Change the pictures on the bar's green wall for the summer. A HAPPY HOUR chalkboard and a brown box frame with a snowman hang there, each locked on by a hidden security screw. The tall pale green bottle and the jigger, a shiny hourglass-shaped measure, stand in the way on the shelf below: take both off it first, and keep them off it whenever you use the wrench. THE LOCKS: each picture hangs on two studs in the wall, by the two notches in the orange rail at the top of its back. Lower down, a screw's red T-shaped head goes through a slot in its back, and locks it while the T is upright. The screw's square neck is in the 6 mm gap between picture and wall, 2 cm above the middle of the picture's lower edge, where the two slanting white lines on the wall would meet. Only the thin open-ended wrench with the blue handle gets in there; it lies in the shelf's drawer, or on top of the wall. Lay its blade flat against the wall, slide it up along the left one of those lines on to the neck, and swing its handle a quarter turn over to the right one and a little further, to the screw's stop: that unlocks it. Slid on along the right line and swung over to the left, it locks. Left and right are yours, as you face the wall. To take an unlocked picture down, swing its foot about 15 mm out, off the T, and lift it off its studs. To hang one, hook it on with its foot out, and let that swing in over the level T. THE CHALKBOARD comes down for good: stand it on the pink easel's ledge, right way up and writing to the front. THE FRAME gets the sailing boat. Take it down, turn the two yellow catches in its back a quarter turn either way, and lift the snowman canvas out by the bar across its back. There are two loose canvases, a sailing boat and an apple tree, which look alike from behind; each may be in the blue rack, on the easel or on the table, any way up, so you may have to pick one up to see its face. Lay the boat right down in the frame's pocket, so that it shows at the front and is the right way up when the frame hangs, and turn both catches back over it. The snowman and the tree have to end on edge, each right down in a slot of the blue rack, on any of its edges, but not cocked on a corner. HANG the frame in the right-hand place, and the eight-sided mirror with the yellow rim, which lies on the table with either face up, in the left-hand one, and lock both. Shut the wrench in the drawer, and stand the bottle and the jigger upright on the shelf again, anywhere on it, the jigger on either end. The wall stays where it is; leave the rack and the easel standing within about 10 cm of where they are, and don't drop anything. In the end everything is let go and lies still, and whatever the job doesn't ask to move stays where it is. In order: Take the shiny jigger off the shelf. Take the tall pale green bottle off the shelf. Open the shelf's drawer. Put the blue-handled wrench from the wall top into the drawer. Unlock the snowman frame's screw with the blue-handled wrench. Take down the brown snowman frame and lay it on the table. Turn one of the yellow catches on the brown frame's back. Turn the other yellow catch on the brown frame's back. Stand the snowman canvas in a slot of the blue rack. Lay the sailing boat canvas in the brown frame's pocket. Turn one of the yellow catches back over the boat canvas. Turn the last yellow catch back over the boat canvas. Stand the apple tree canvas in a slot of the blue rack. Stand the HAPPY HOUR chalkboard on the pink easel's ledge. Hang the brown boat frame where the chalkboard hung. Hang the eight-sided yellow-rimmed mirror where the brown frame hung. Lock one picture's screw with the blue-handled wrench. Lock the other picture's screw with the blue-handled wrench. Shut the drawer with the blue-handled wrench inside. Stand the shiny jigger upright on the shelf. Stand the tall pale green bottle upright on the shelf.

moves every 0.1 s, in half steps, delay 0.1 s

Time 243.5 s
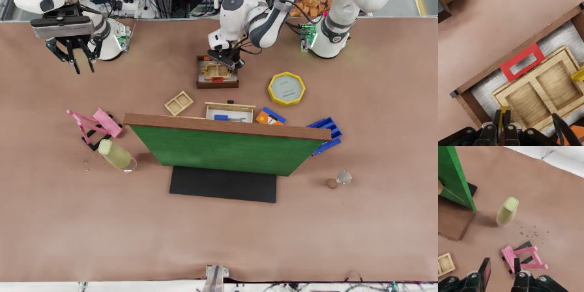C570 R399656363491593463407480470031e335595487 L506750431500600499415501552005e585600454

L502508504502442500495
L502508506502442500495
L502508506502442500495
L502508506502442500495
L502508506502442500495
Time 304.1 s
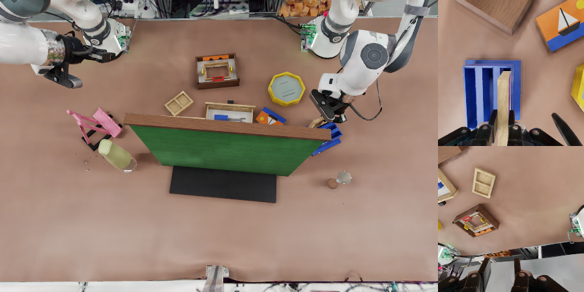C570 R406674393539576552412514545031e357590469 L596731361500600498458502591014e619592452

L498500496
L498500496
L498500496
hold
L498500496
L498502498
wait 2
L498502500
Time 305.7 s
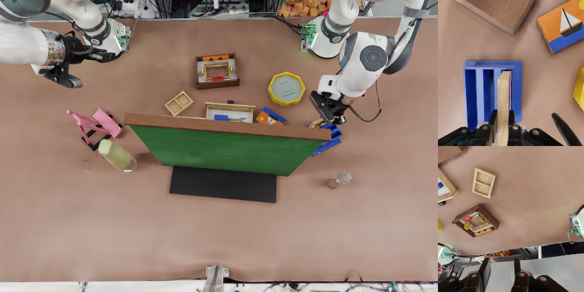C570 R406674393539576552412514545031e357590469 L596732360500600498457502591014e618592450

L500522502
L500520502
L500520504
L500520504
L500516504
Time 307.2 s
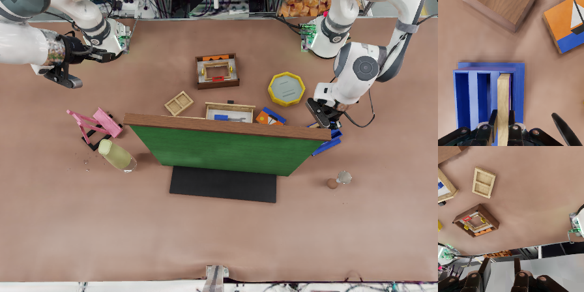C570 R406674393539576552412514545031e357590469 L596742360501600499457501590014e616594443

L500514506
L500514506
L500514506
L500514506
L500500500500500500490
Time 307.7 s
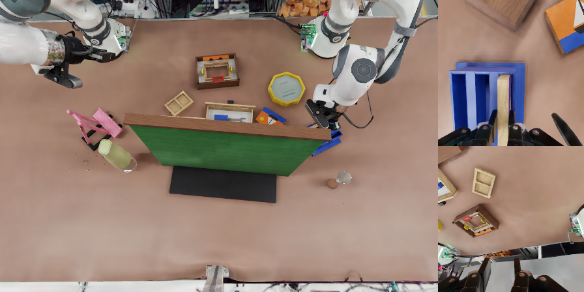C570 R406674393539576552412514545031e357590469 L596744360501600499457501590014e615595441

hold
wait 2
L500500500500500500514
L500500500500500500513
L500500500500500500513
L500500500500500500505
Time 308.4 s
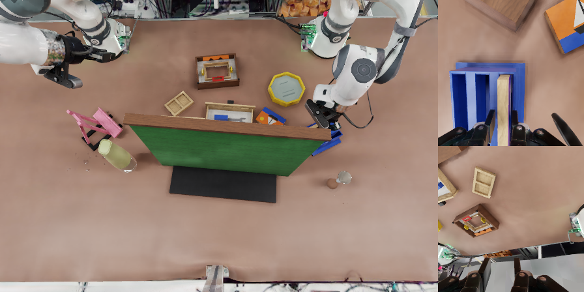C570 R406674393539576552412514545031e357590469 L596744360501600499457502590027e615595441

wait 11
L500490502
L500482502
L500466502
L500450502
L490430510500506498500
L482414516500512494500
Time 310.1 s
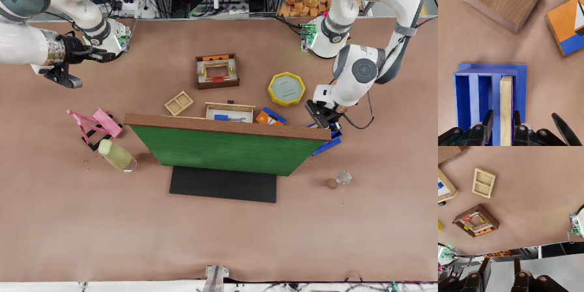C570 R406674393539576552412514545031e357590469 L595741359501600499457501590027e615595442

L456424528500528488500
L438444536498542480500
L422470542496554474500
L414490543496558472500
L404504545496564468540
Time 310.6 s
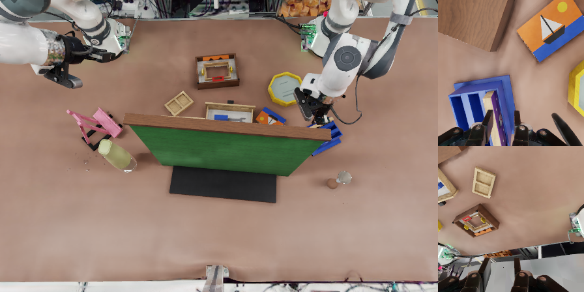C570 R406674393539576552412514545031e357590469 L583734363507600497477504597027e614593448

L400510541496568466540
L390518539496574464540
L382524535496578462540
L378528531496578460532
L376532527496578460519
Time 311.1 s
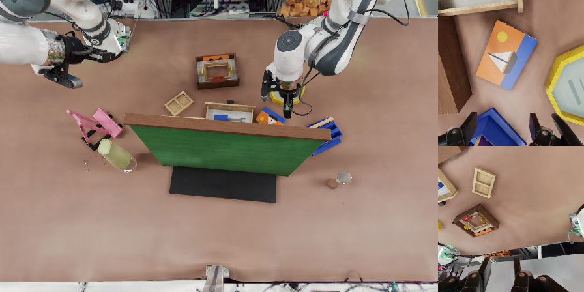C570 R406674393539576552412514545031e357590469 L559737374524596487530506595079e605595446

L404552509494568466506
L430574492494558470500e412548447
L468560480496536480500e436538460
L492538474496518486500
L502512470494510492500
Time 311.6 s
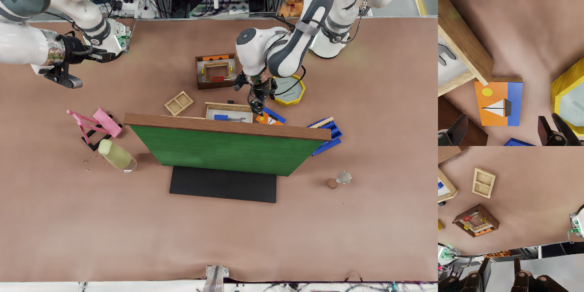C570 R406674393539576552412514545031e357590469 L545747379532592478559499581085e594601440

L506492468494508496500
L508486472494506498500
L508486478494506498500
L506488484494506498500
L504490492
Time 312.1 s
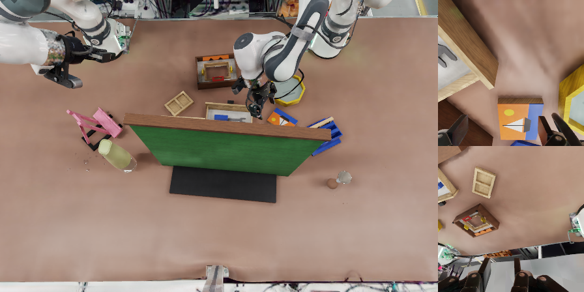C570 R406674393539576552412514545031e357590469 L545748376533591475561499579085e591602438

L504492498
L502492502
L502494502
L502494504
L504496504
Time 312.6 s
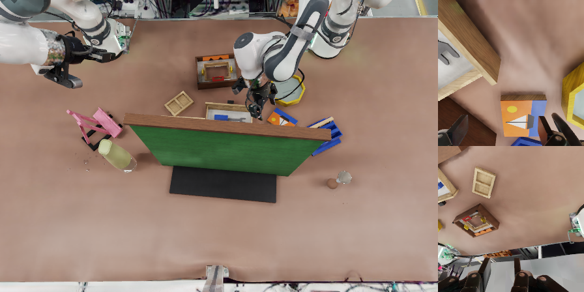C570 R406674393539576552412514545031e357590469 L545748375533591474562500578085e591602438

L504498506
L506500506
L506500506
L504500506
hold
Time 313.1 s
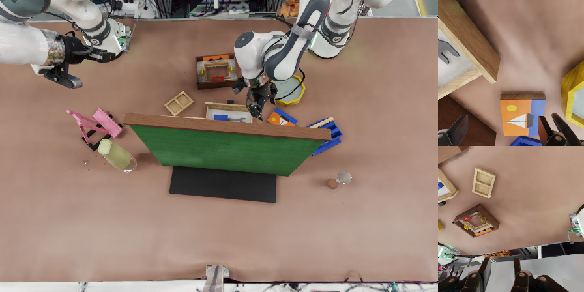C570 R406674393539576552412514545031e357590469 L545747375533591474562500578085e592602438

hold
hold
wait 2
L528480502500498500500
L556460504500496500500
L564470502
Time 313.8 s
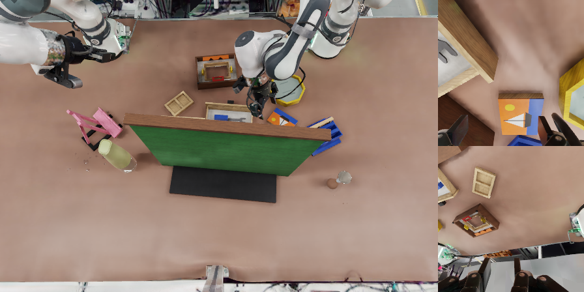C570 R406674393539576552412514545031e357590469 L546747376533590473562500579085e593601439

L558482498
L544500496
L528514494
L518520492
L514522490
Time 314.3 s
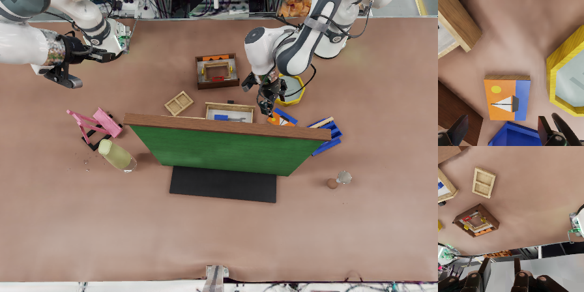C570 R406674393539576552412514545031e357590469 L555744376535590473560500580085e597598442

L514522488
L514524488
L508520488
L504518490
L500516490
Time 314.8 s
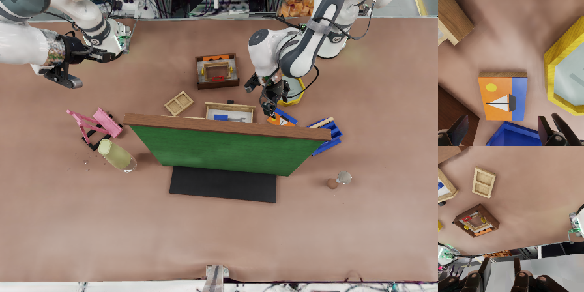C570 R406674393539576552412514545031e357590469 L558745376535590473561500580085e598598442

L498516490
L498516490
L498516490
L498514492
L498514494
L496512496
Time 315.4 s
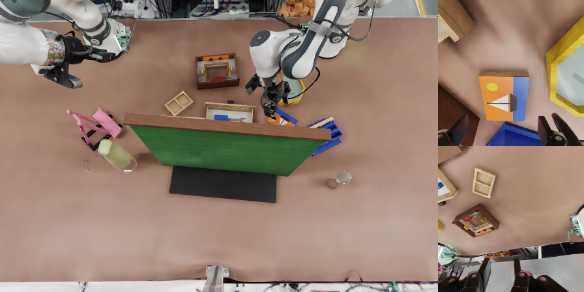C570 R406674393539576552412514545031e357590469 L558746375534590473560501580085e598598441

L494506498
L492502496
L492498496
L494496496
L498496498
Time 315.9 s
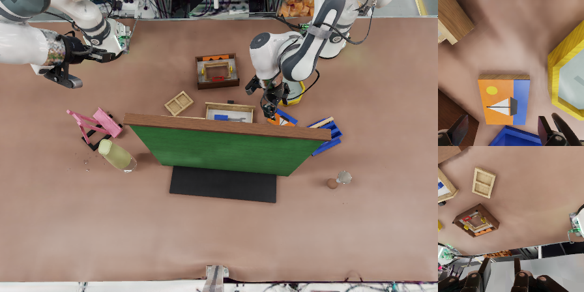C570 R406674393539576552412514545031e357590469 L558748375533591474561501580085e597599440

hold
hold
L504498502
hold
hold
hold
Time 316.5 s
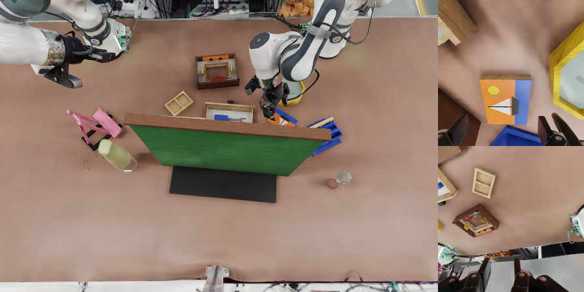C570 R406674393539576552412514545031e357590469 L558748375534591474561500579085e597599440

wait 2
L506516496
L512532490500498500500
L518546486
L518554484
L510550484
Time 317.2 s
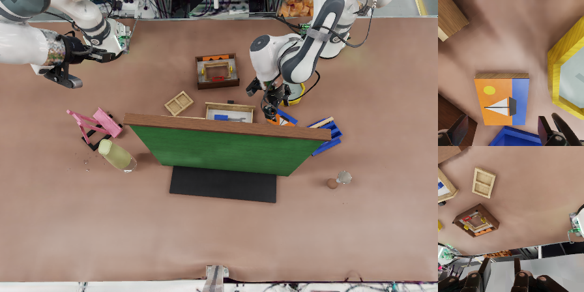C570 R406674393539576552412514545031e357590469 L560750374535590474561499579085e596600438

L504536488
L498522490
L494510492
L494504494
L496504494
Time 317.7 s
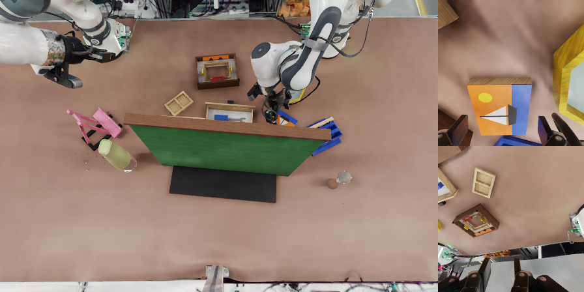C570 R406674393539576552412514545031e357590469 L561755373536590475561498579085e594603435

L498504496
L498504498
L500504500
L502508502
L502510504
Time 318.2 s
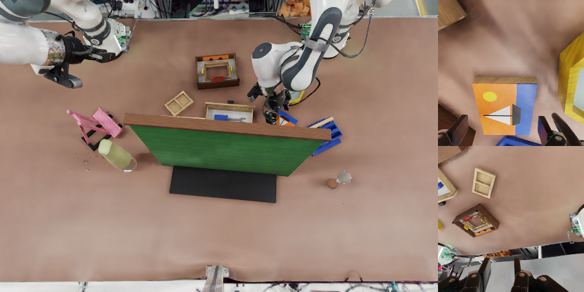C570 R406674393539576552412514545031e357590469 L561755372534590474560500580085e594603434

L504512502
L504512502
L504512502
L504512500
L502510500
